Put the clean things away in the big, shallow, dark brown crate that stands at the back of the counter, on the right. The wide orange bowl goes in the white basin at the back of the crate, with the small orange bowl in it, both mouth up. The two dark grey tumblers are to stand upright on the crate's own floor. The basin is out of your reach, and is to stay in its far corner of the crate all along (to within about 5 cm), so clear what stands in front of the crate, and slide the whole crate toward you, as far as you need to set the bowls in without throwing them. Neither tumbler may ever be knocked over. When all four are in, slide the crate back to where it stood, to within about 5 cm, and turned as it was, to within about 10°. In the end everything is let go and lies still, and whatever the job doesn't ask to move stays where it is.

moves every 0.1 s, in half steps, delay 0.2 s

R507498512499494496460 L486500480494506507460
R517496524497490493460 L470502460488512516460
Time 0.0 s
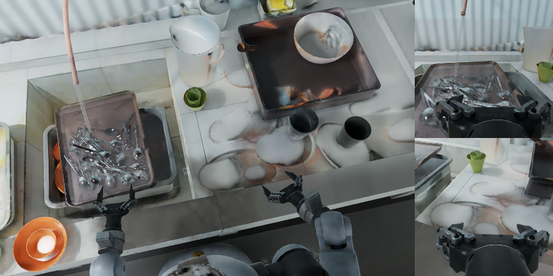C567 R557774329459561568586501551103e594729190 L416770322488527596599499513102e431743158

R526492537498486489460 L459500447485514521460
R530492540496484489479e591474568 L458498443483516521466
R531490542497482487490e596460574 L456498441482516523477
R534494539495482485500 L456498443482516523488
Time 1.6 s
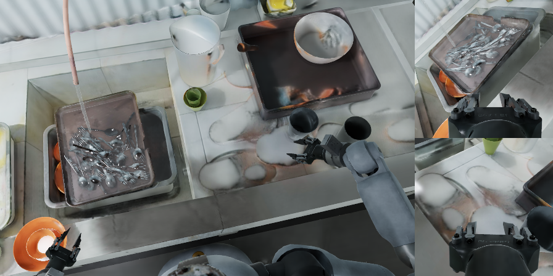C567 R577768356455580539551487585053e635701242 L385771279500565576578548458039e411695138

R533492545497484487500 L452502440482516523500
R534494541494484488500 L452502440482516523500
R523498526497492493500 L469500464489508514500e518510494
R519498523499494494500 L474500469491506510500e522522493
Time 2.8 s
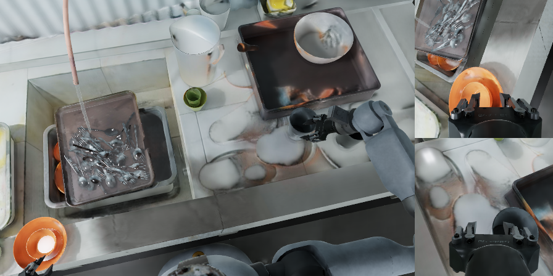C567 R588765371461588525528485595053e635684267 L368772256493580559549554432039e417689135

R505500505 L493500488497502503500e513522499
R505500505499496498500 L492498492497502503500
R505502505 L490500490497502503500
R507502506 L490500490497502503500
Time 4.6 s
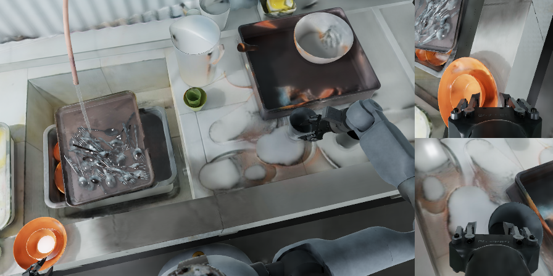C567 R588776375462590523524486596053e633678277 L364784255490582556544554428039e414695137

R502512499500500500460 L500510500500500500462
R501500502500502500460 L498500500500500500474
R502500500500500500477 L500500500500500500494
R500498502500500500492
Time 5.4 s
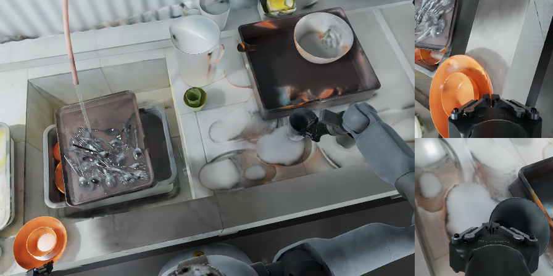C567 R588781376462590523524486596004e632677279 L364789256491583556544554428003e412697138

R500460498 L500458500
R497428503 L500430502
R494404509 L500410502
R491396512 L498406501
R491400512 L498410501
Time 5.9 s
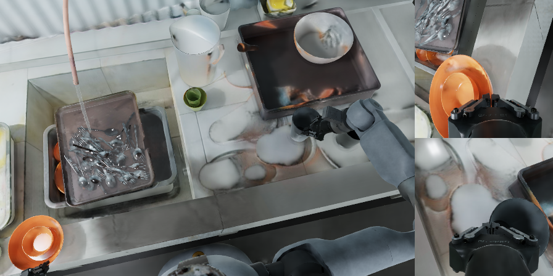C567 R590773374463591520524488596004e633678276 L364779256491583555544553428003e413695137

R493440511 L500448502
R496474509 L500482502
R500496502
R497496503
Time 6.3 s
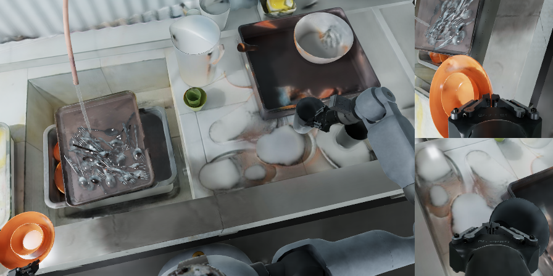C567 R589758375462590522524487596004e634680273 L363765256490582556544554428003e415692136

R497496503
R497496503
R497496503
R497496503
R498496501
R500496502
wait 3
R496496509 L516496520500504500498
R492494517502502500497 L533492543500508500498
R489494522500504500497 L546488558500512500498
R491496522500506500497 L548488560500512498498
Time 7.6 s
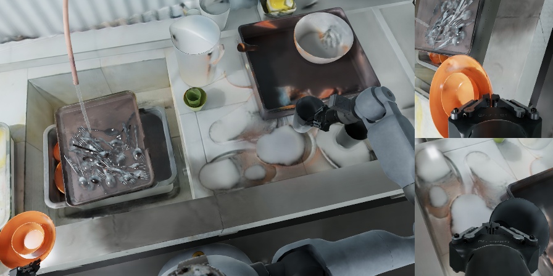C567 R588758376462590523524486596004e634679273 L365765258491583556543554427003e413692137

R490496524 L548488560500510498498
R489498520498504500497 L546490558500510500498
R491498522499504498497 L548490558502512500498
R491498522500504498497 L548488558502512500498
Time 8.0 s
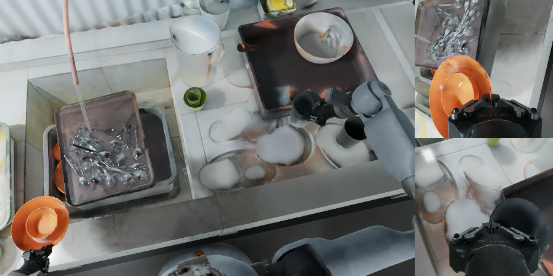C567 R585756381462589524527485595004e632676277 L374762270495583556539553424003e403693141

R491498522500506500497 L548488558500512500498
R489498522 L548488558500512500498
R491496522500504500497 L546490558500512500498
R490496524 L546490558500510498498
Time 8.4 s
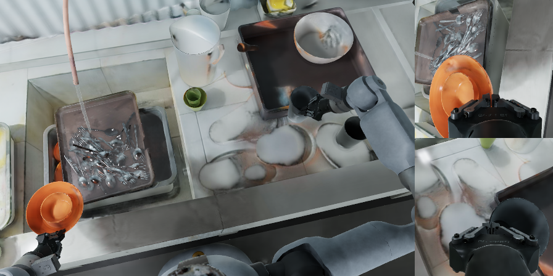C567 R583755385463589526529485594004e631674281 L382761280499583556533553422003e393693148

R490494524500506500497 L548490558502510499498
R488494526 L547490556502512500498
R488494524500504500497 L549490554500512500498
R490494524500504498497 L547490556500512500498
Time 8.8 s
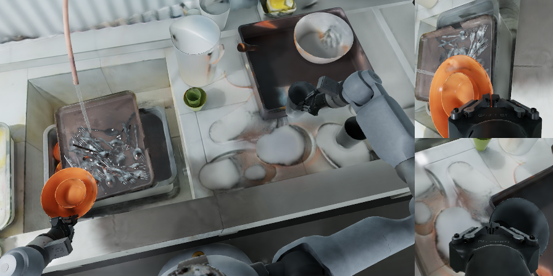C567 R580754390464589527532485594004e629671285 L392759291504583556528553420003e380692159

R490494526500506498497 L545492555500512500498
R486494525 L545492554500510500498
R488494524500504500497 L545494554502510500498
R490494524 L545494554502512500498
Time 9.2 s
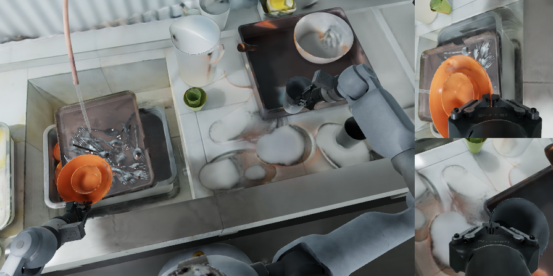C567 R578752395465590528535484592004e626669289 L402757302509583555522553418003e369689174

R490494526502504500497 L547496552500512500498
R488494526502506500497 L547494552500510502498
R488494524 L548496550500510502498
R488494526500504500497 L550496551502512500498
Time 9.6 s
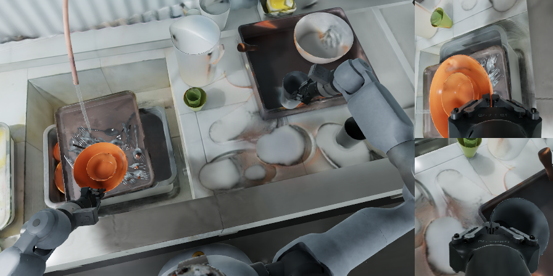C567 R575751400466589530538484591004e623667294 L414756314514583555515553416003e361682194

R490494526 L548500548500512500498
R490494524500506500497 L549502546500512500498
R488496526500506500497 L550500549502512500498
R488498526e479482522 L553500545500512500498e506462588
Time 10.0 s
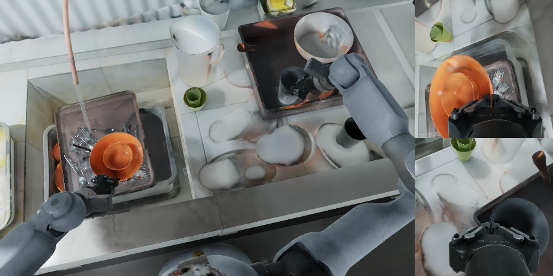C567 R572750405467589531540484590004e620666298 L425755323519583553507553415003e358675212

R488500526500504500497e478482524 L556502544500512500498e510462589
R494504525500506498497 L554504543501512502498
R492508525500506498497 L556506540502512500498
R491512522 L559506538500512500498
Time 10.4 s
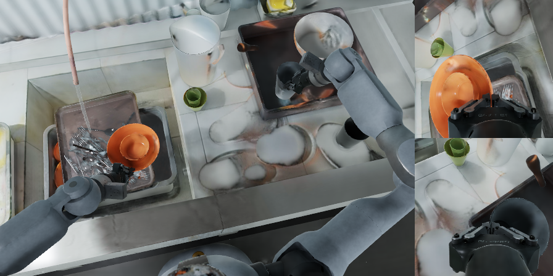C567 R569749410467589532543484589004e616663302 L437756332524583551500553415003e359669230

R489512522500504500497 L559508536500512500498
R491514522 L562508535502514500498
R494520519500504500497 L563512529502514500498e531476571
R494522517 L564514525500512500498e535474570
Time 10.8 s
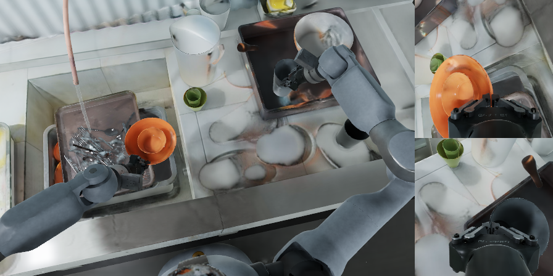C567 R567751414468589533545483588004e613663306 L450757338529583549492553415003e363667245

R495526513 L561518520500512500498
R495526511500502500497e484496515 L563520519502514500498
R498528508e487496511 L567522513500514500498
R503530505 L567520511500514498498
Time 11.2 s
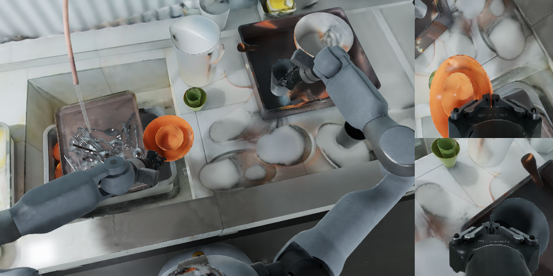C567 R565755417469589534546483587004e611664309 L462760342533582546486553416003e369664258

R503532503 L565520511502512499498e543490555
R502532500 L565522511502512500498e547486556
R502532500 L563522511500514500498
R501530502 L563522511500512500498
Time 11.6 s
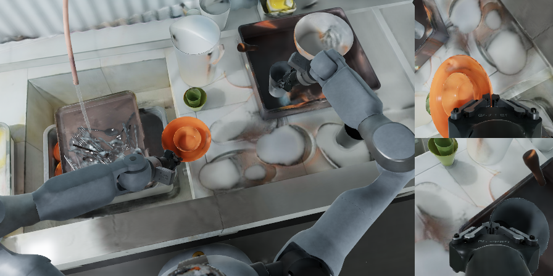C567 R564761419469589534547483587004e608665311 L478765343539582542477553418003e377665271

R502530500 L565524511502512500498
R502528500 L567524511502514499498
R500528500 L559532512500512500498e551506545
R500528502 L557538513502510500498e555506546
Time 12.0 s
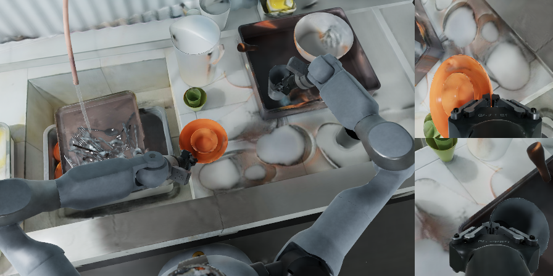C567 R565767419469589534547483587004e608667313 L492770344543582538469553421003e387666281

R500528502 L547550511502510500498
R501530502 L537560507500508500498
R502530500 L525566508
R502528500 L517566508502504500498
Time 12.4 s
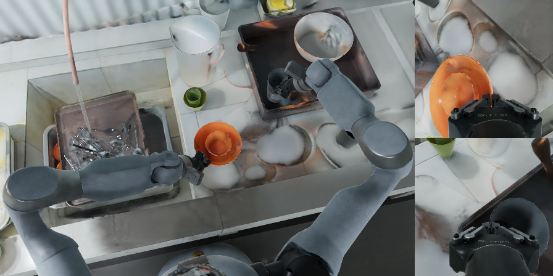C567 R565771419469589534547483587004e607669314 L503777345546582535464553423003e396669289

R500516500 L507542506
R500514502 L501536506e520508511
R500514502 L502536509e520508511
R500516500 L498542501
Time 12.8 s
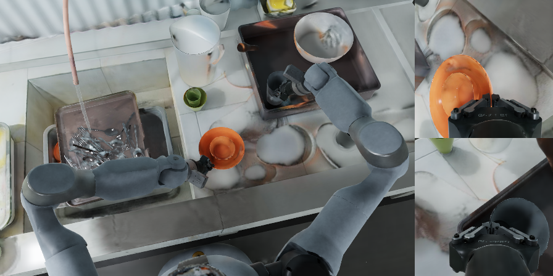C567 R565776418469589534547483587004e606671315 L506789345546582533462553424003e401676293

R501510502 L499528504
R500508502 L499522504
R500506502 L501520504
R500506502 L500520502
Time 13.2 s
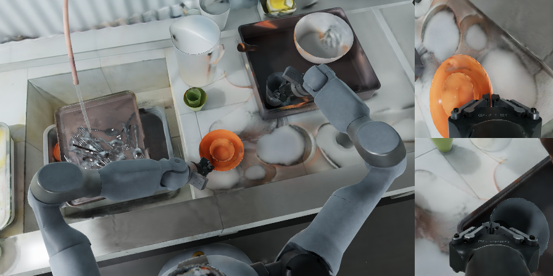C567 R565779418469589534547483587004e605672315 L507797346547582534462553424003e404679294

R500504502 L501514502e515496508
L501512504e515494508
R500504502 L499510506
R500504502 L499512506
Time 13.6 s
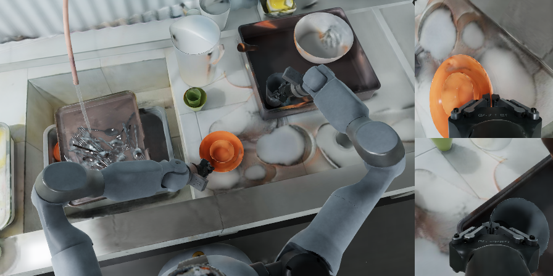C567 R565780418469589534547483587004e605673316 L507800345547582534462553424003e405680295

R502504500 L501512502
L501508502
R501502502500502500527 L499502504500500500530
R501502502500502500527 L500502502500500500530
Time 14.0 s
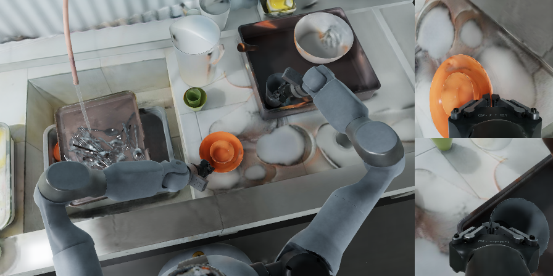C567 R565781418469589534547483587004e605673316 L507802346547582534462553424003e406681296

R502502500500502500521 L500502502500500500523
R500502498500502500507 L500500502500500500507
L500500502
hold
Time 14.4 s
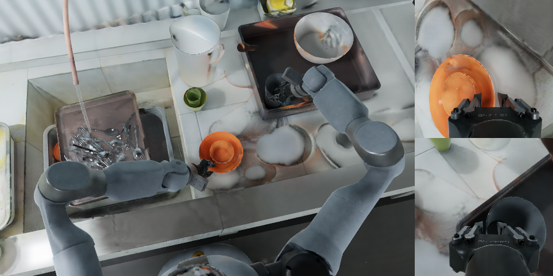C567 R565780419469589534548483586028e605673316 L507802346547582534462553424031e406681296

hold
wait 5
R505466495 L493474494
R511434488 L486448489
R524422483502502500518 L476420486500500500540
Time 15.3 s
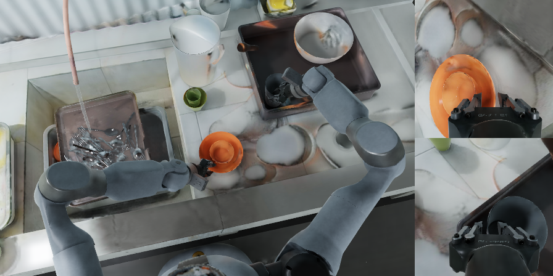C567 R565780418469589534548483586030e606673315 L506802346547582534462553424032e405680295

R535432471502504500518 L474410480500502500540
R543462467501506502513 L466420480502502500540
R540486468501506504500 L462436477500500500528
R540500470500506502500 L464452479498500500517
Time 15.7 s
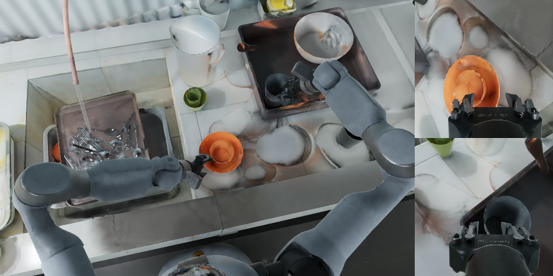C567 R570766415470588536550483585046e613668307 L501787344546582534461553425068e399670291

R539502474501508502500 L463452483500500498508
R541502473501508502500 L457450482
R540506470500506502500 L459456482
R544506469501508504500 L463458483
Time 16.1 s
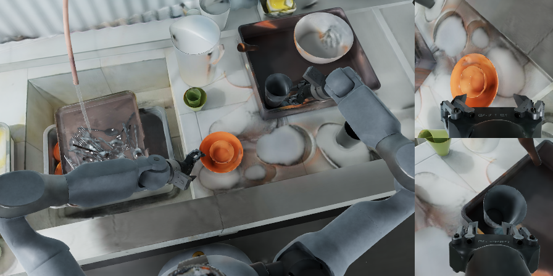C567 R578764409469587539555483582048e620669299 L493776341547582534462553424090e390661283

R552506463501510504500 L461458481
R563508459501512504500 L458456484
R558506460503512505500 L457460484
R558506460503512505500 L455464483
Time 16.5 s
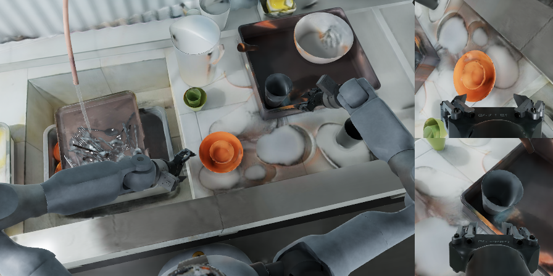C567 R588765403470586542561484578048e627672289 L484767338547582534462553424091e383655273

R557506460501512504500 L455466481
R557506460501512504500 L455470481
R556504462503512505500 L453470483
R558502462503512507500 L449474482
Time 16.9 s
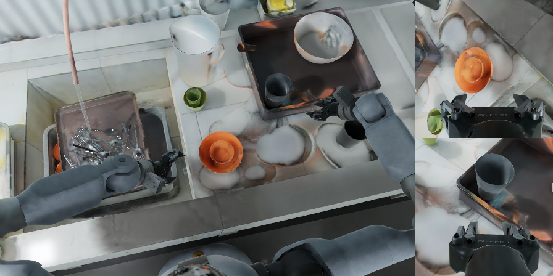C567 R600766395471584546568484572048e633678276 L475759334547582534462553424091e376651263

R556500464503512507500 L449476482
R558502464503512505500 L447480480
R556502464503512505500 L447482482
R558502464503512505500 L447486482
